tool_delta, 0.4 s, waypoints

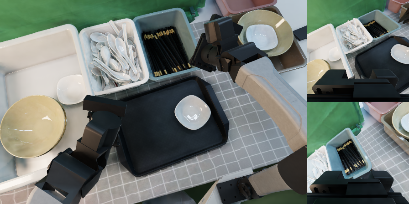R 136 610 335, -14 79 59, 92 32 -21, 25. L -138 579 107, -2 72 69, 98 16 -14, 21. Camera 766, -1 95 30, 100 1 0

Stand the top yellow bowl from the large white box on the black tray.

R446372512515499439499 L452387467522475545499
